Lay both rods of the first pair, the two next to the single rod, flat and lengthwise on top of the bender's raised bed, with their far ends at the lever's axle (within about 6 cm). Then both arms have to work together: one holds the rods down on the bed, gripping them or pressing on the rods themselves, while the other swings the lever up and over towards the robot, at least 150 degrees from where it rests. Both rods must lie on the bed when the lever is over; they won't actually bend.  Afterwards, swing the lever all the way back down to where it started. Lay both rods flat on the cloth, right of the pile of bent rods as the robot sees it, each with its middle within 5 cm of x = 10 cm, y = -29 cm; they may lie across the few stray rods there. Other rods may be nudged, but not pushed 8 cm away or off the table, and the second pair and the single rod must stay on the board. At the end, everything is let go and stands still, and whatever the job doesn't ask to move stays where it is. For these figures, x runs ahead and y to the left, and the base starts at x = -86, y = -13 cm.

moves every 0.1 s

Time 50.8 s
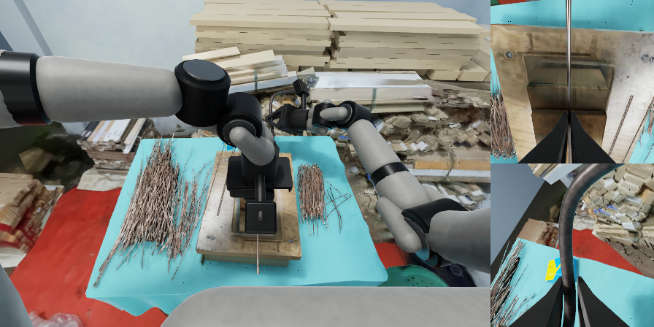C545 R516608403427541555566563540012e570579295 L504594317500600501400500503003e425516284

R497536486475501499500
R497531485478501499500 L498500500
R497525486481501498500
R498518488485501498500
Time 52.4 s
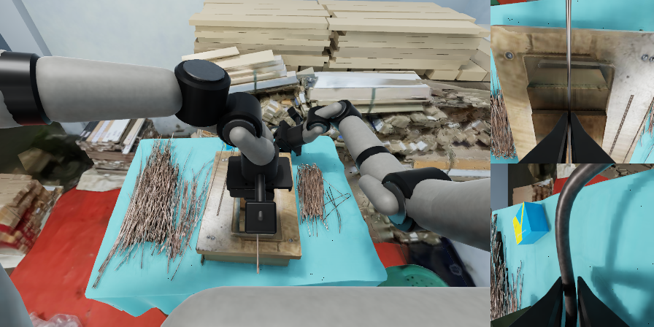C545 R515624393428562531567574505012e562571303 L504594317500600501400500503003e425516284

R500508494497499498500
R501508494497499498500
R501508494
R501508494
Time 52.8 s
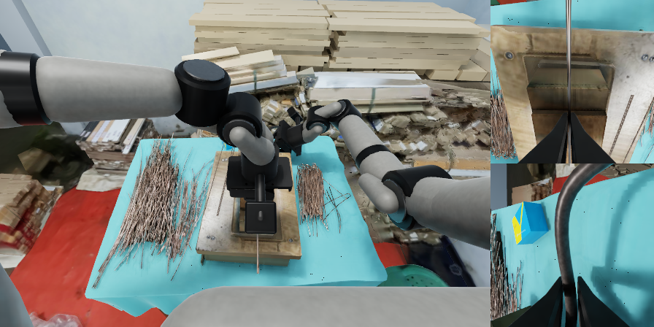C545 R515624393428563531567574504012e562570303 L504594317500600501400500503003e425516284

R501508494
R501504498499500499521
R500499502500500500521
R508490499501500500513
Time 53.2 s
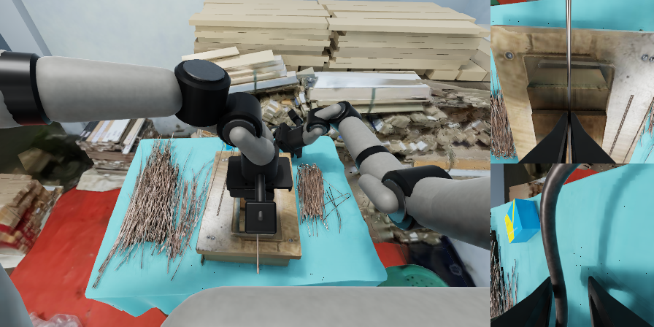C545 R516626392429563530567574503031e562571303 L504594317500600501400500503003e425516284

R515480495
R524475492 L501494500
R528479488 L503486500499500501497
R526483485 L504481501
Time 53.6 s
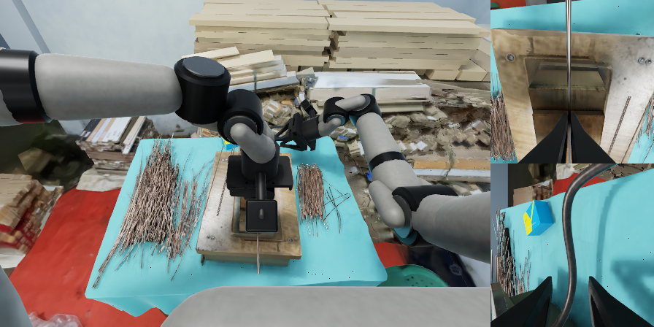C545 R525615390429563532567574504031e566576299 L504592316499600499400499502003e426516284

R521483489503499498500 L517479504
R517483491507500496500e510515486 L529481504
R514486491507500495500 L532483504500500500497
R515490492508500494500 L532491505e524496520
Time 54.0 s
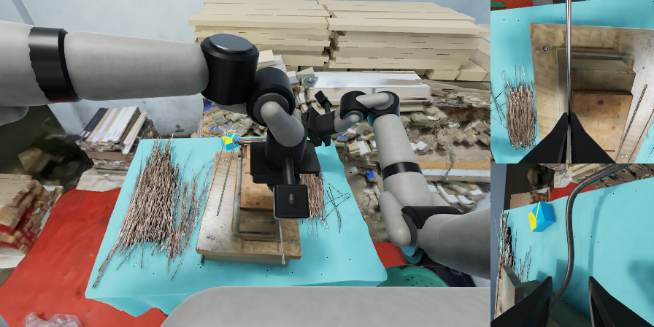C545 R532608387432563539571570510031e569582293 L515586318499600499400499502003e432515290

R514489492510500494500 L534499506e528498522
R514488492511500494500 L536502505
R515489492511500493500 L536505505
R516488492511500493500 L536507507
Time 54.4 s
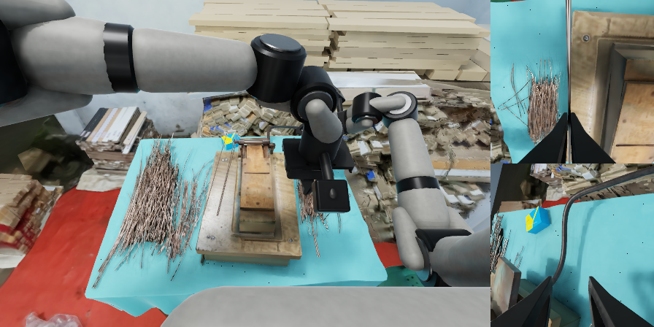C545 R539603384439562549577561519031e574587287 L528588320499600500400499502003e443517298

R516487492510500494500 L533509508
R519488492510500494500 L533510509e532505516
R523488492511501494500 L533511511e533504514
R526489492511501493500 L532511511
